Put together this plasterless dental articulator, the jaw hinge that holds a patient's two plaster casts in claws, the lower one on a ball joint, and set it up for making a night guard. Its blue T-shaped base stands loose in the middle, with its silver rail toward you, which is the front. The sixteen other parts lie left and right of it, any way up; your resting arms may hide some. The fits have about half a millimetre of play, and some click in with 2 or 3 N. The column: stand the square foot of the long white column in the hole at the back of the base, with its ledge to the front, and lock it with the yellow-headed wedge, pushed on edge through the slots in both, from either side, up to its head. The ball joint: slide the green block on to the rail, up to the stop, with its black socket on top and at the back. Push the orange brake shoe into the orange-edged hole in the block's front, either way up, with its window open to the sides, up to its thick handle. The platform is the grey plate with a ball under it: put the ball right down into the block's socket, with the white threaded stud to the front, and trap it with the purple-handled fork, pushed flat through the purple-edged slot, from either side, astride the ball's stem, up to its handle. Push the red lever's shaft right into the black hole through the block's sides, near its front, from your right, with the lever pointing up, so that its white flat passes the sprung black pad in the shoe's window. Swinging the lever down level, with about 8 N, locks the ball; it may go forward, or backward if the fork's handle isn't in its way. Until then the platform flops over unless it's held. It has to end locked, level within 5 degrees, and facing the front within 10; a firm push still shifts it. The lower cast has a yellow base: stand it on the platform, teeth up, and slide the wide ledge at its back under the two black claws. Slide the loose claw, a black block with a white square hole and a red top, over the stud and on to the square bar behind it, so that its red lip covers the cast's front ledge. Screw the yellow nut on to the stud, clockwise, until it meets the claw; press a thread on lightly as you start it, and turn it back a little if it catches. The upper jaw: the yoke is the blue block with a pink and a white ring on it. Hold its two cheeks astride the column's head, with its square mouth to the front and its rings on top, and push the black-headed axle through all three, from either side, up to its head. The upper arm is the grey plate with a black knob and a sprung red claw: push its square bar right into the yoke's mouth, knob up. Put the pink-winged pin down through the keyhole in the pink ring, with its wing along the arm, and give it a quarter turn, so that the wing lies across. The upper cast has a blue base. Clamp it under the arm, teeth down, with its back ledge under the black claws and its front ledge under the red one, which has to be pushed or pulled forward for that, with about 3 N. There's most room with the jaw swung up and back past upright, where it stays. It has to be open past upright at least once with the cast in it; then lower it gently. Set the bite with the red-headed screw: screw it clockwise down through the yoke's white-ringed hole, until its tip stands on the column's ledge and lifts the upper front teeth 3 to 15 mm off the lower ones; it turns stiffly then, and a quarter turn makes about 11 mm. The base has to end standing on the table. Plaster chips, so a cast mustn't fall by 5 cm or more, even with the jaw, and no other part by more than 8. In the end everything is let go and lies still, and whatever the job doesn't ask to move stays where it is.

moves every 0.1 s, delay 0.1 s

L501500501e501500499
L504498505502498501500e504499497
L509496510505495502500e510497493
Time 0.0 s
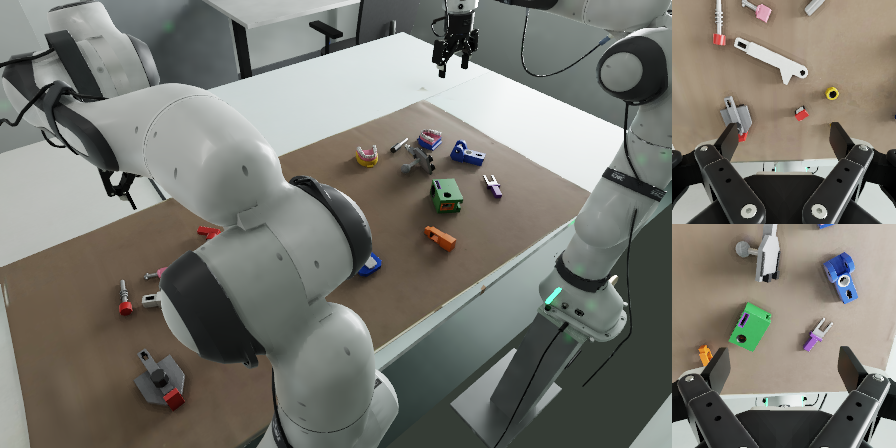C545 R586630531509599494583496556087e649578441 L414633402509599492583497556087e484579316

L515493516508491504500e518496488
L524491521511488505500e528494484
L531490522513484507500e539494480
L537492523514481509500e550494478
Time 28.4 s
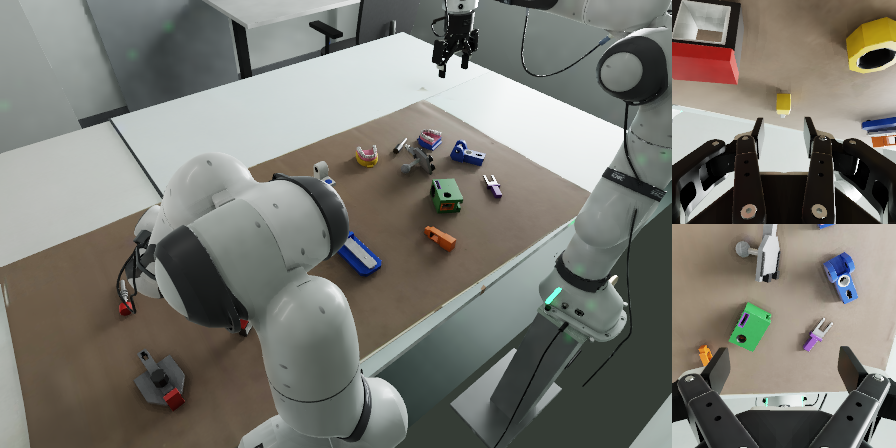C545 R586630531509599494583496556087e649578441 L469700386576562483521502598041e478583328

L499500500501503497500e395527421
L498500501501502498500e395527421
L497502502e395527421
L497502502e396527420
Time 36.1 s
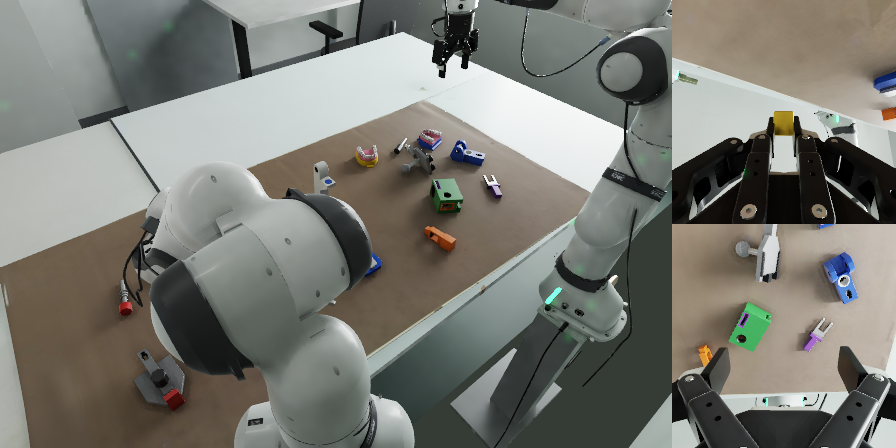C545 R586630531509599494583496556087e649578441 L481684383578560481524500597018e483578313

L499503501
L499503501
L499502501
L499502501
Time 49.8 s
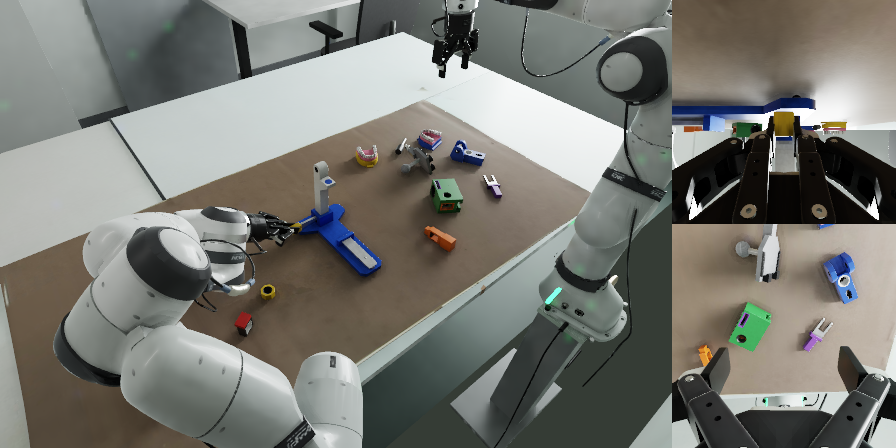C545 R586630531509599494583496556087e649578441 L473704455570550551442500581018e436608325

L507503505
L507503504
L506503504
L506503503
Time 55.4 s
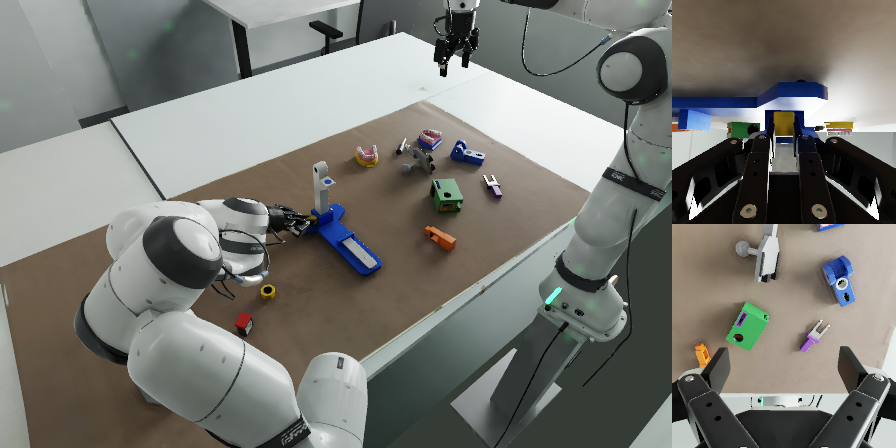C545 R587629532509599494581496559087e649578441 L484704462570550550442501581018e438609332

R530528515501488503500 L501500499500500500512
R524527508501491502500 L499500499500500500505
R523531504501492502500 L494500499
R522533502501492502500 L492499498
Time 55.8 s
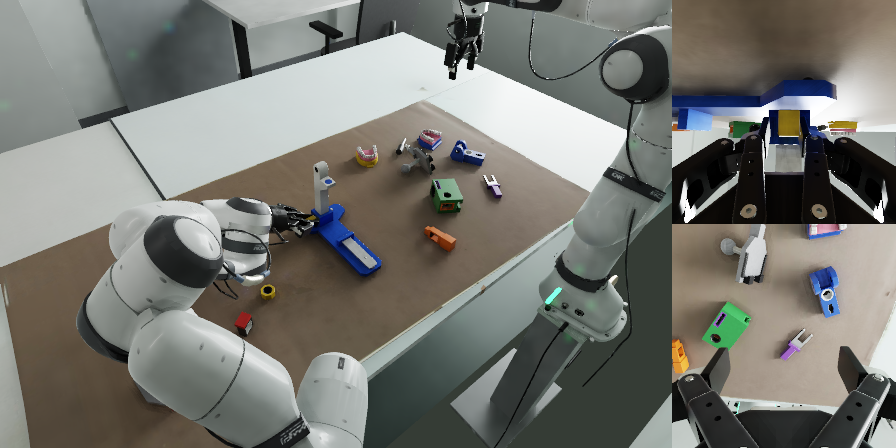C545 R595635539507600495574498568087e651578441 L486705463571550549442501582030e438610333

R525537503502492502500 L492499498
R522529501501493502500 L493499498
R523531501501493502500 L495499498
R523533502502493502500 L498498498
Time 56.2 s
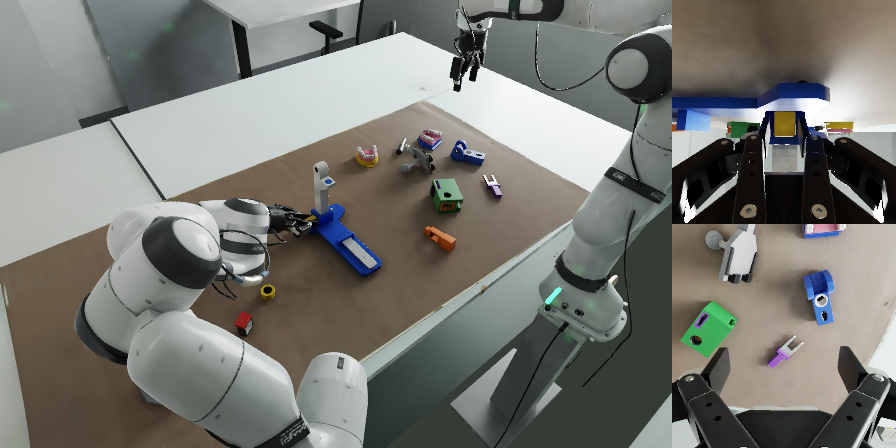C545 R601645541506600496569499572087e653577439 L484705463570550550441501581030e438610333

R524538503502493502500 L501498498
R520530501502494501500 L502498499
R520532500501494501470 L502499498
R520533501502493501470 L501499498
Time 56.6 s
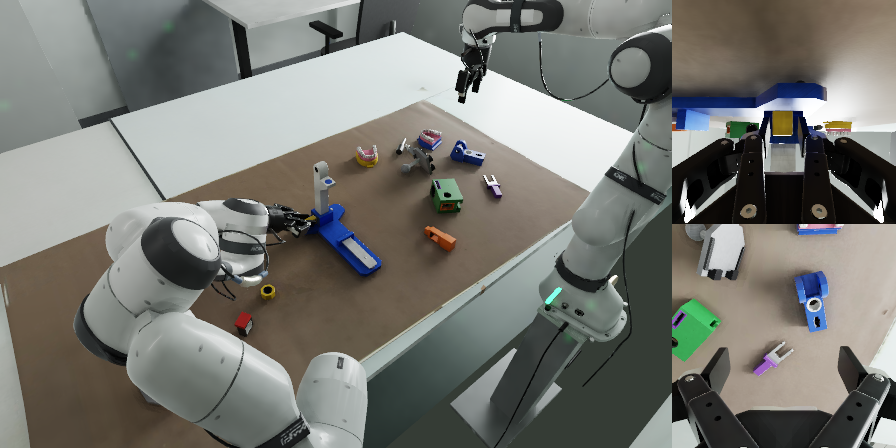C545 R606656543505600497565499576087e655577439 L484704463570550551441501581030e438610332

R522538503502493502471
R519530501502494501486
R520532501502494501500 L496498496
R519534502502493501500 L492495494
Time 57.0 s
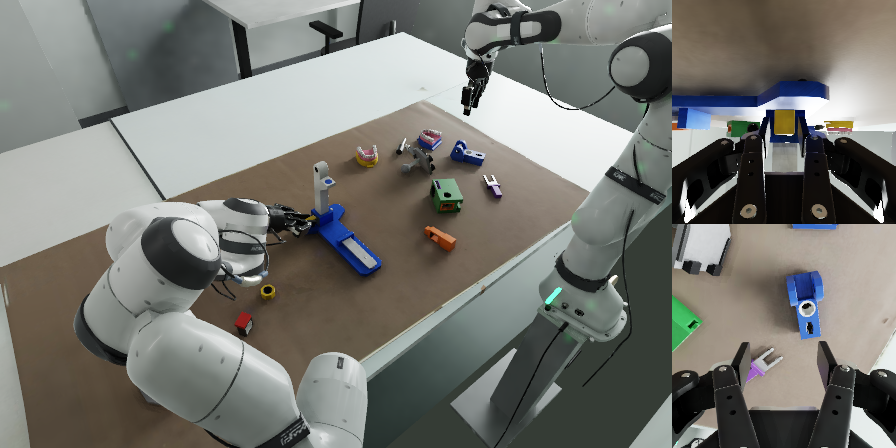C545 R611666545504600498561499579058e655577439 L484704462571550550442501581030e438610332

R520539504502493502500 L489493492
R517532502501494501500 L491494492
R516534503501494501500 L488492489
R513538505501493501500 L485490485
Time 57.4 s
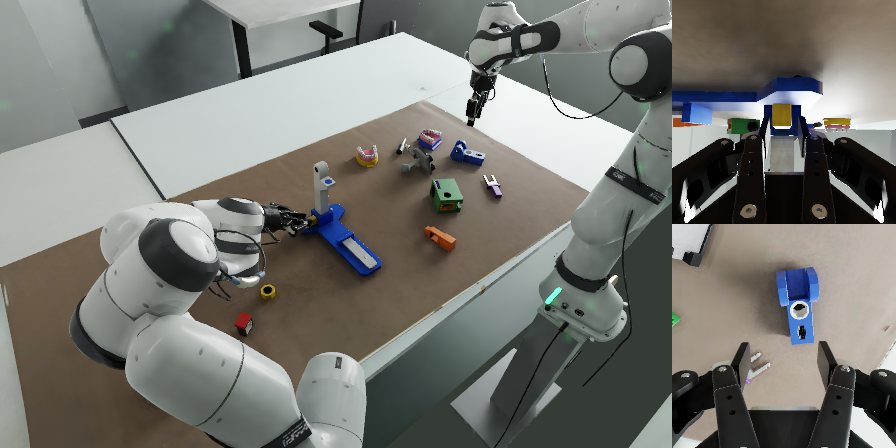C545 R616676546503600499557499582058e656577439 L481702461571549550442501581030e438609330

R513542506501492502500 L483488483
R511536505501494501500 L485491483
R509533504501495502500 L492496487
R506528503501495502500 L498500491
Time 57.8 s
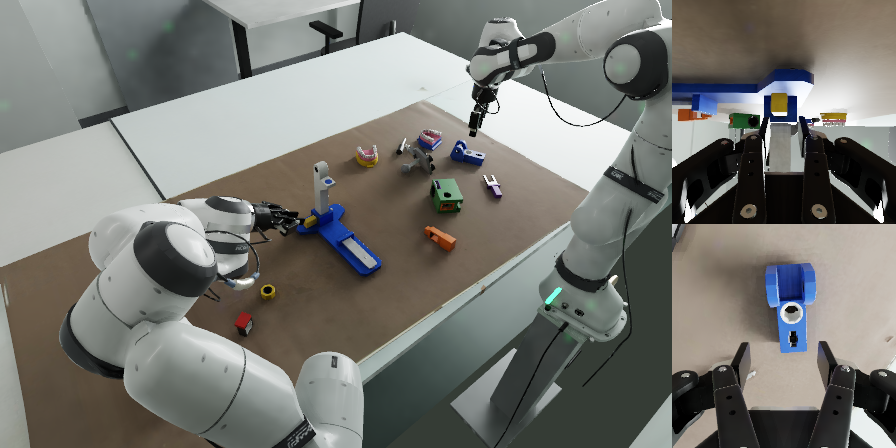C545 R620687547503600500552498585058e655578442 L476698459571549551442501581030e438606327

R504524503500495502500 L503503494
R503521502500495502500 L503503496
R502518502500496503500 L502503496
R501516502500497503500 L501503497
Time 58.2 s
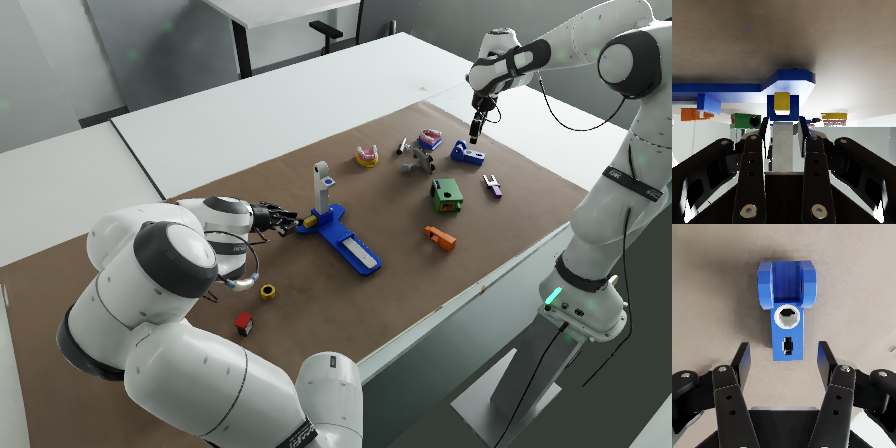C545 R621693548503600501548498588058e654578444 L476698457571549550442501581030e438605326

R501514501 L501503497
R501513501 L500502498
R500513501 L499502499
R500513501
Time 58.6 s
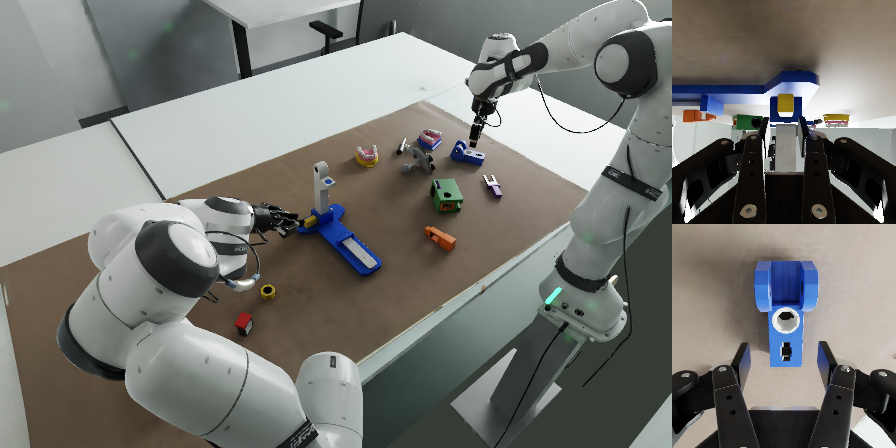C545 R622697548502600501547498588058e653579445 L476698457571550550442501582030e439605326

R500511501 L498501500
R500509501
R500506501
R500504501
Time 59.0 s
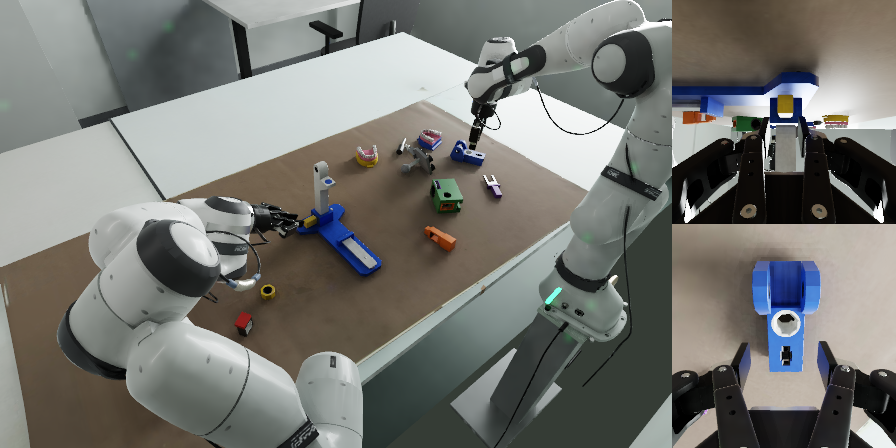C545 R622699548502600501547498588058e653579446 L476698457571550550442501582030e439604325

R500503501
R500503501
R500503501
R500503500
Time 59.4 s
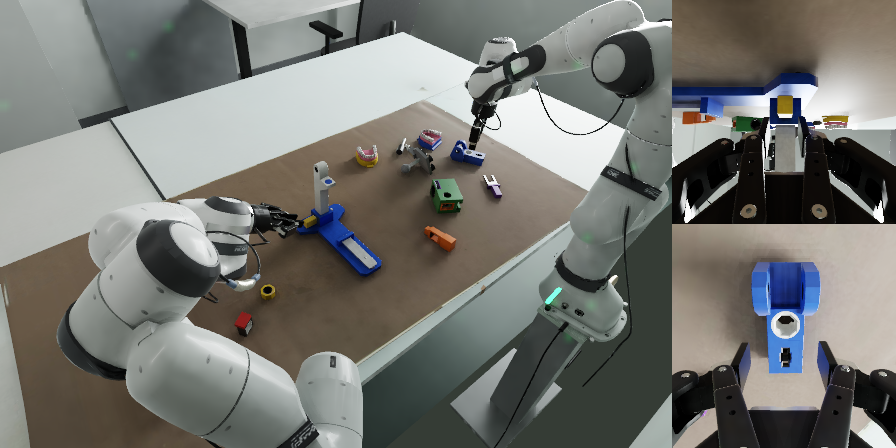C545 R622699548501600501546499589058e653579446 L476698457570550550442501581030e439604325

hold
hold
hold
hold
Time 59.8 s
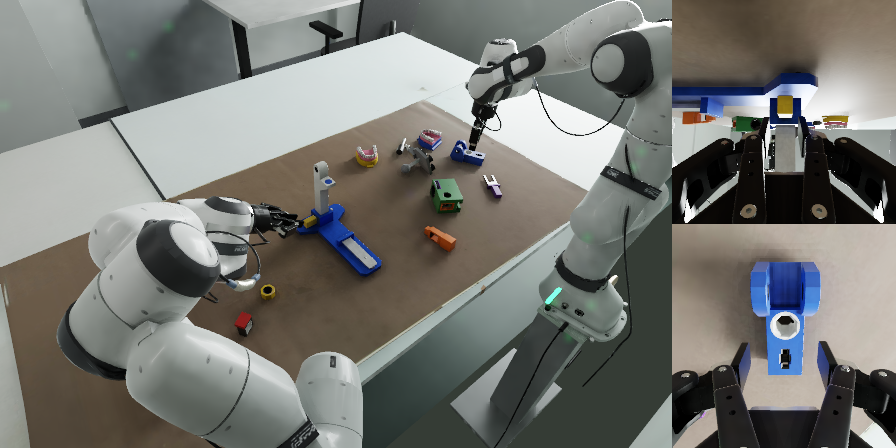C545 R622700548500600501546499589058e653579447 L476698457570550550442501581030e439604325

hold
R499507500
R499515501
R499515501
R499518501
R499517501
R499515501
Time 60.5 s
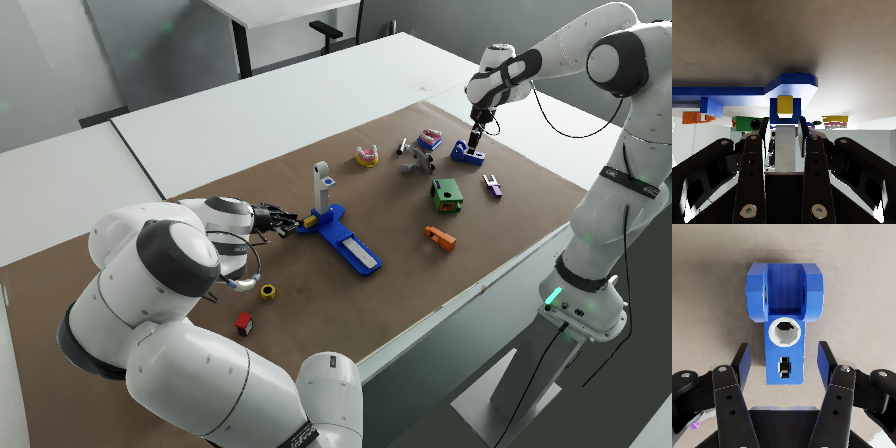C545 R622704548500600501546499589058e652580449 L476698457570550550442501581030e439604325

R499511500
R499509500
R499508500
R499507500
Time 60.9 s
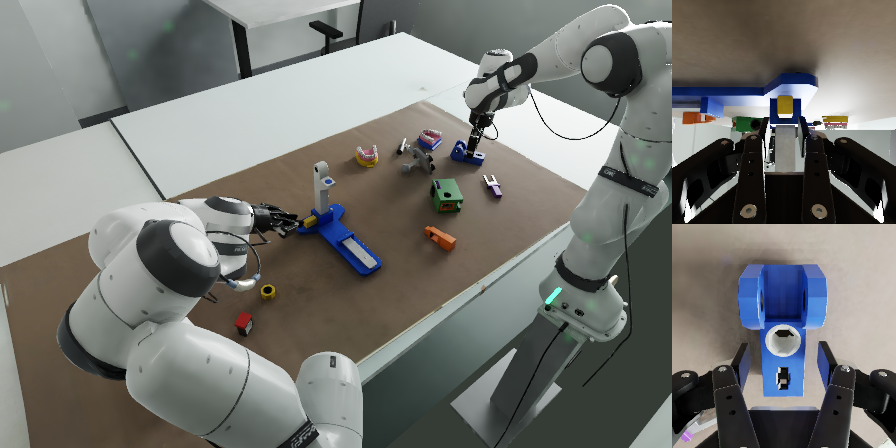C545 R622708549500600501546499589058e651581451 L476699456570551550442501581030e439604325

R499508500
R499508499
R499507499
R498505499
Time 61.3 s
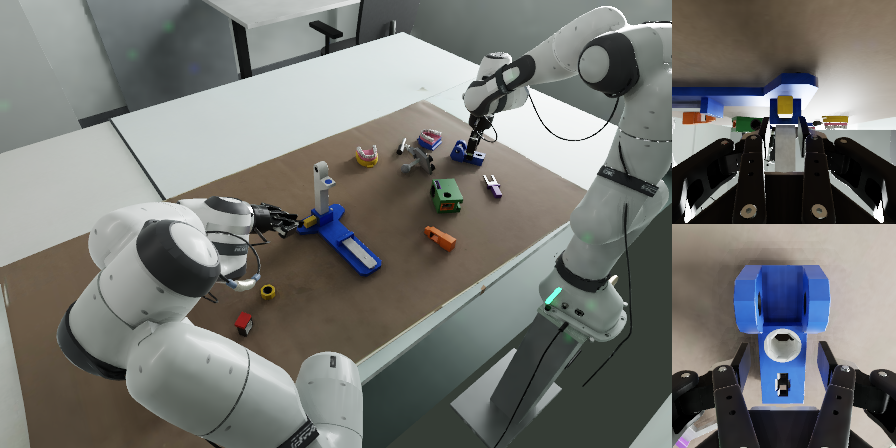C545 R622710549500600501546499589058e650582452 L476699456570551550442501581030e439604325

R498503500
R498501500
hold
hold
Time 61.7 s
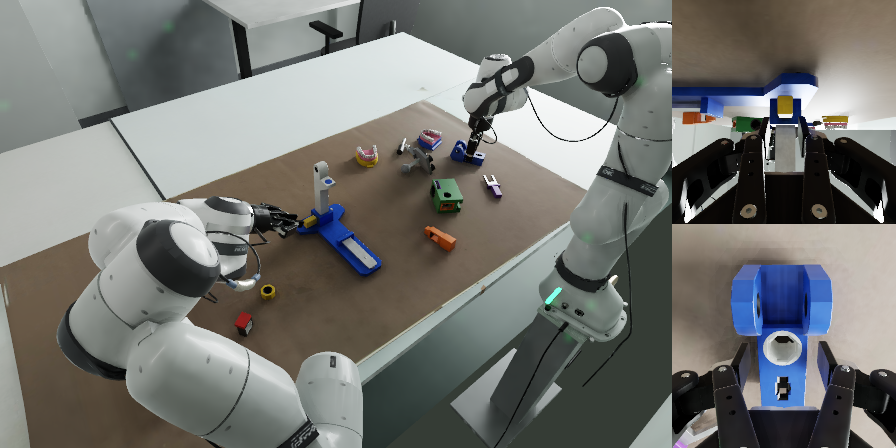C545 R622711549500600501546499589058e650582452 L476699456570551550442501581030e439604325

hold
hold
hold
hold
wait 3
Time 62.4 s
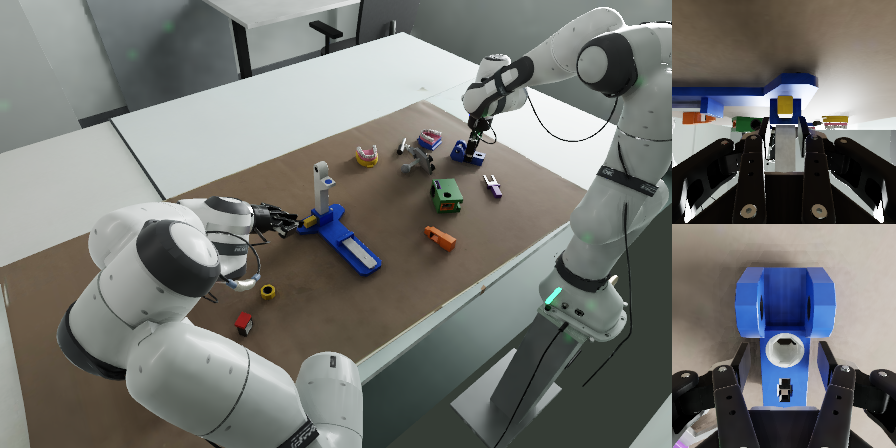C545 R621711548500600501546499589058e649582452 L476699456570551550442501581030e439604325

hold
R500500500500500500460
R501500500500500500460
R500500500500500500460
R500500500500500500460
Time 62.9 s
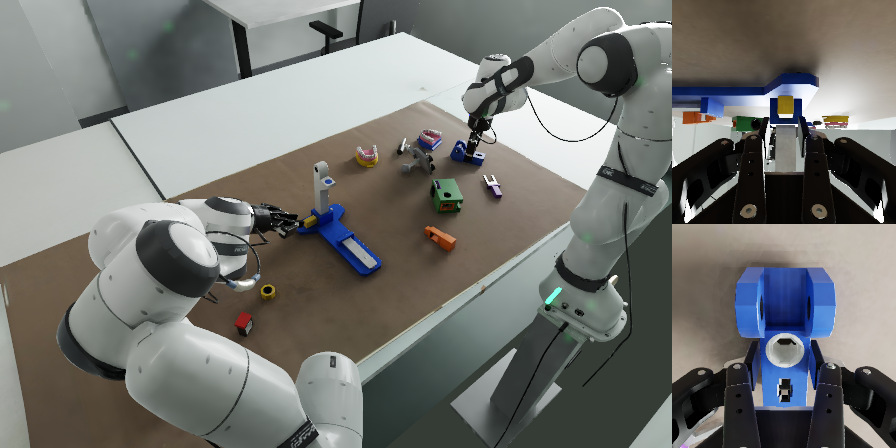C545 R621711548500600501546499589040e649582452 L476699456571550550442501581030e439604325

R500500500500500500462
R500500500500500500463
R500500500500500500463
hold
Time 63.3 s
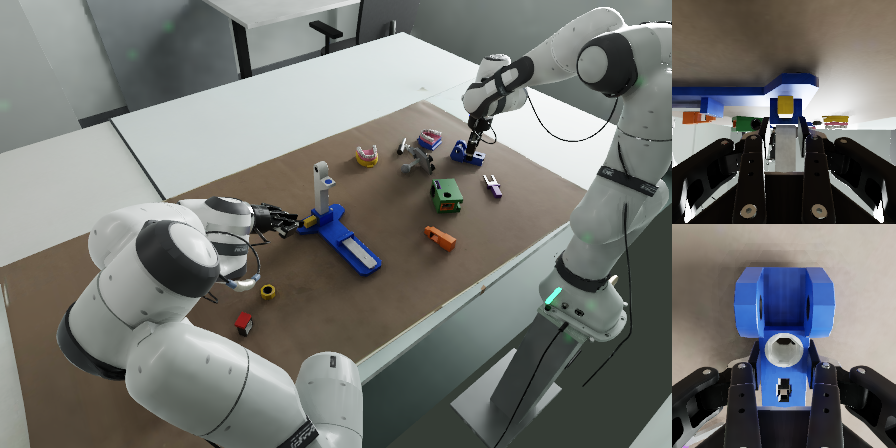C545 R621711548500600501546499589037e649582452 L476699457571550550442501581030e439605325

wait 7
R500496500 L495487495501502500500
R500492500 L490473490503504500500
R500490500 L488467487503505499500
R500477500 L489453478506511499500
R500465500 L492444471509516499500
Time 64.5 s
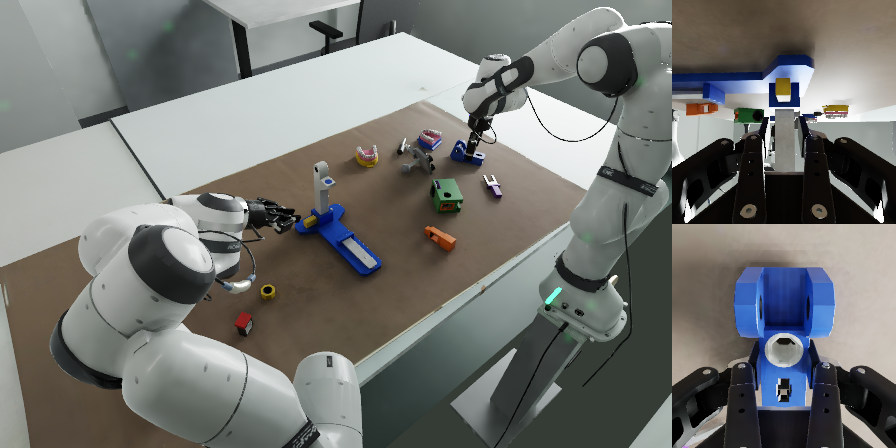C545 R621711549500600501546499589037e650582452 L474691455573547550444499583030e438604321

R498455495498496500490 L500435467513519499500
R496449489497492499490 L505432466515520500500
R495453485496488499490 L512442469514518500500
R494461483495486499490 L517452473512516501500
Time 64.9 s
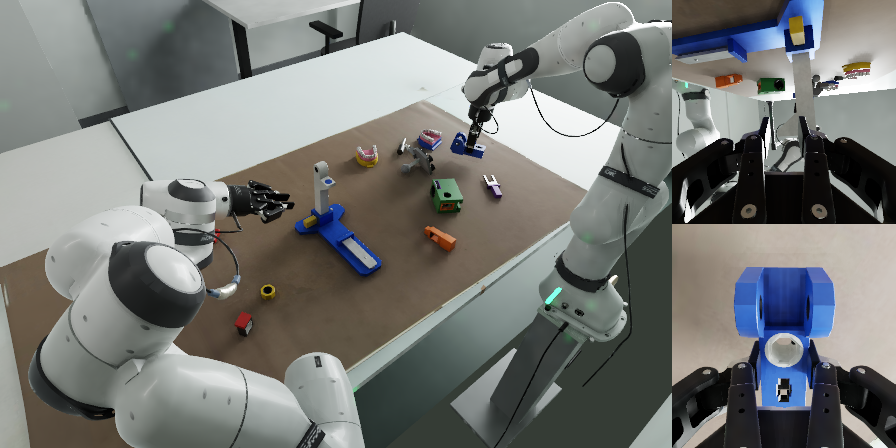C545 R619702548499600499542501591037e651580449 L472671447583537542458490590030e438601312

R494468483495485499490 L520460477511515501500
R497478487496488499490 L517474483508511501500
R495479486495488499490 L518475484509511500525
R492477483495487499490 L520473483510511499525
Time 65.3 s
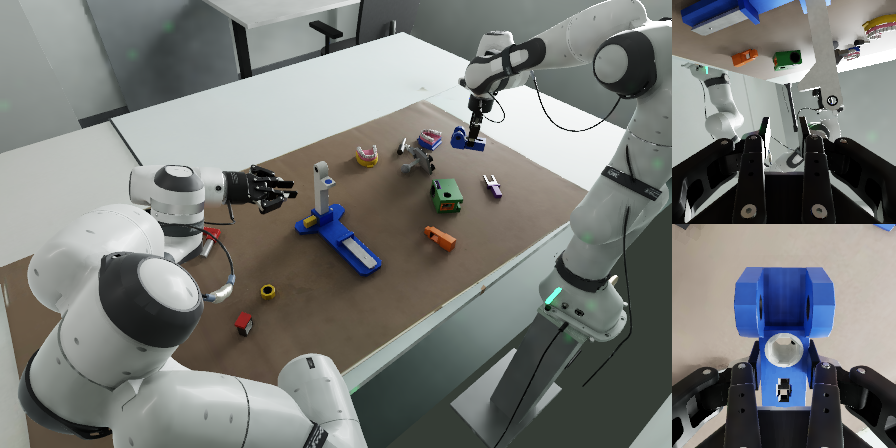C545 R617694545499600495529505595037e653579445 L476657441588532535469481593031e439599307

R489473481494485500490 L523466481511512498523
R491475484495489500490 L519472485509509498510
R489473481495489501490 L522470486510509497500
R487472478495488501490 L525469485512510495500
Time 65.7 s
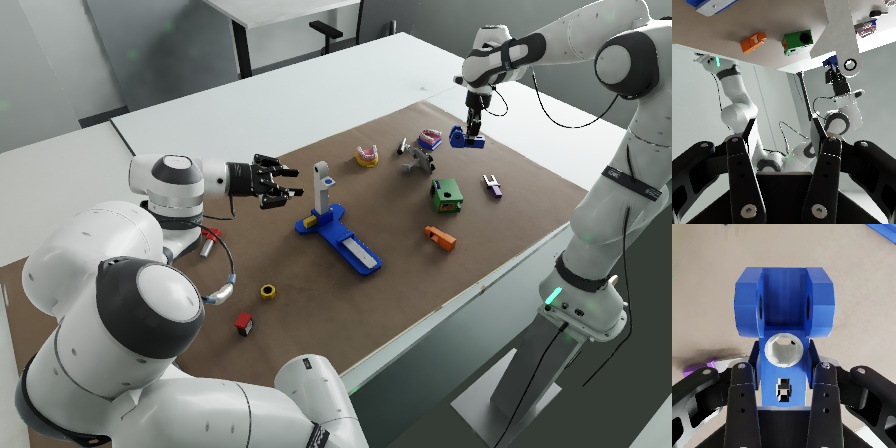C545 R614690541500599490516510598037e653579444 L481649437591529530478474594055e440598304

R484470474494486502490 L530464483513511494500
R487475478495489502490 L525472486511509494500
R486473476495489502490 L528472486511509493500
R485472474495487502490 L532472485513510491500
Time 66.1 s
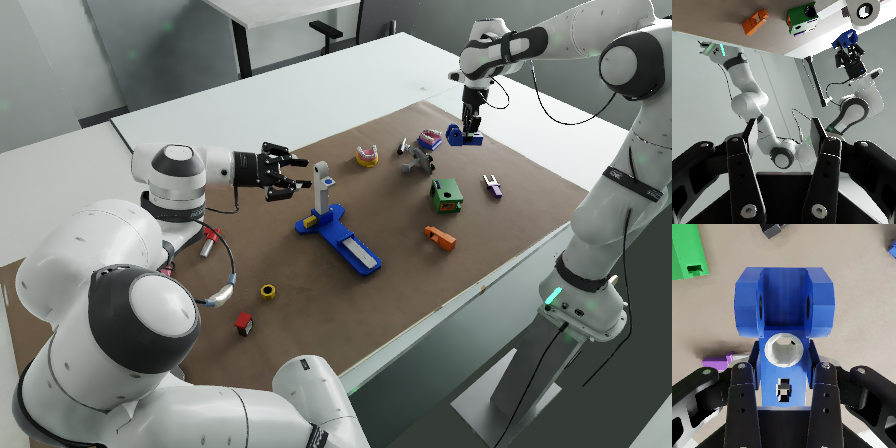C545 R610685537500599485505515599037e653578443 L486640434593526525485466593055e440598302

R482469470494485502490 L538469483514512490500
R487474476495489502490 L532476487511509491500
R485472474495489502490 L534479488512509490500
R484471471494488502490 L538481489513510489500
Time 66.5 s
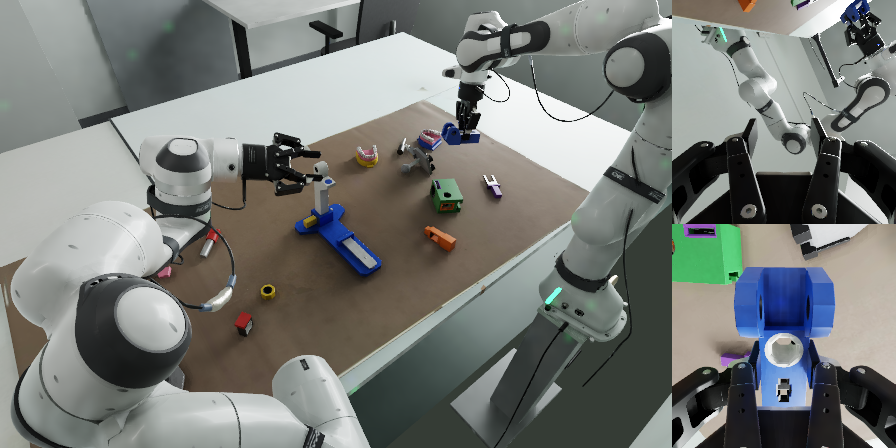C545 R604679530500598480490520597037e653577440 L494632430596519518492456590055e438600301

R481469467494486503490 L543481488514511488500
R478467464494485503490 L545487490514511488500
R477466463494485504490 L544492492514511488500
R478466462494485504490 L542496494514510487500
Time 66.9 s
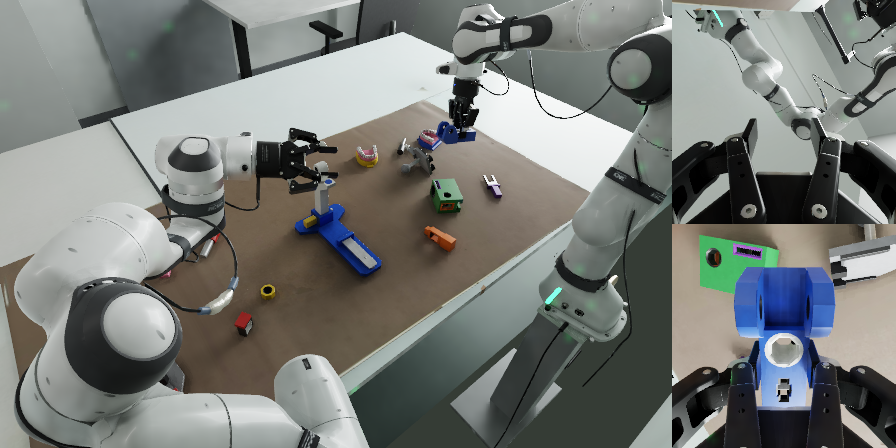C545 R597672522500597474475525594037e654577438 L503628427599512511498446584055e435603302

R486473472495490502490 L531498497510507489500
R487474472495490502490 L525502499506504491500
R485474470495489503490 L521504501503501493500
R481471466494487504490 L521506501502500494500
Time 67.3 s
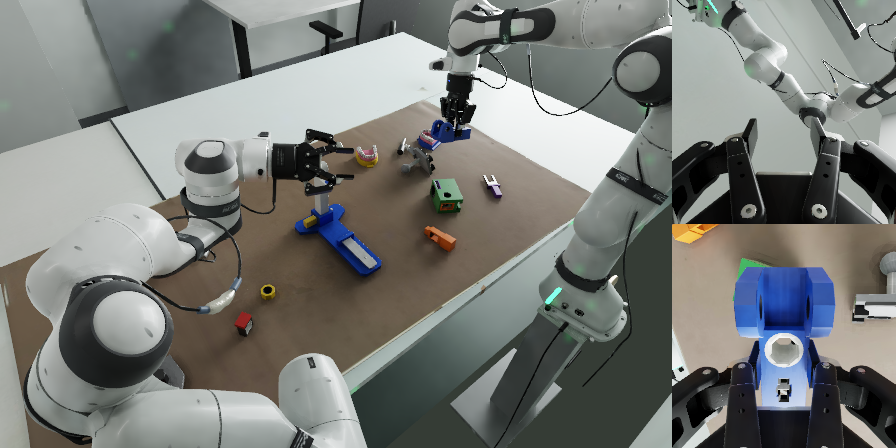C545 R590666513500595469462528588037e654576436 L511628426600506504500439579055e432607305

R487475473496490502490 L518505501502500494500
R486474472496490502490 L515503501502500495500
R485473469495490503490 L512501501502500495500
R482471465494488504490 L510500502501500495500
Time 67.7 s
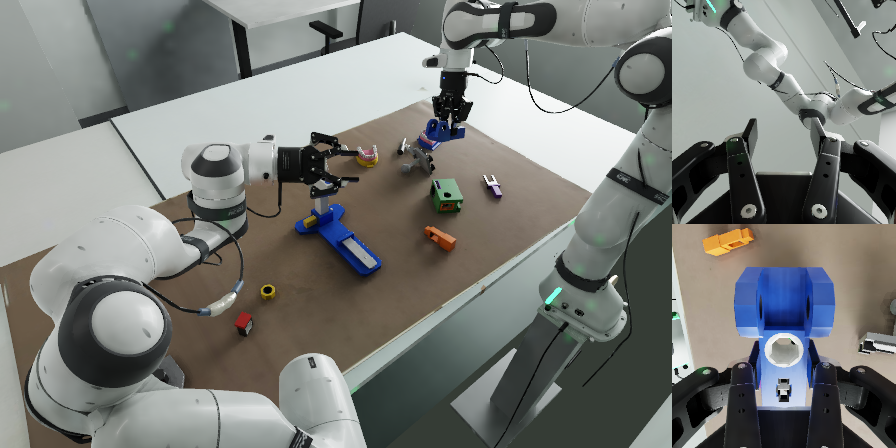C545 R583660506500594465451530582037e653576435 L513629426600505504500439579055e432607306

R488476472495491503490 L510500501501500495500
R487476472496491503490 L510500501501500495500
R486475469495490504490 L509501501501500496500
R483472465494488504490 L506502501
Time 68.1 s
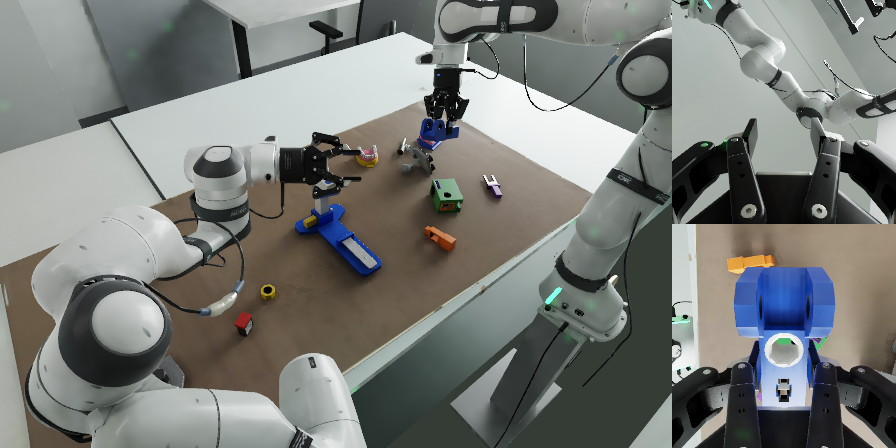C545 R576655498499592460441532574037e652576434 L514629426600502504498438579055e432607306

R489476472496491503490 L503501501
R487476472496491503490
R486476469495490504490
R483474465494488504490
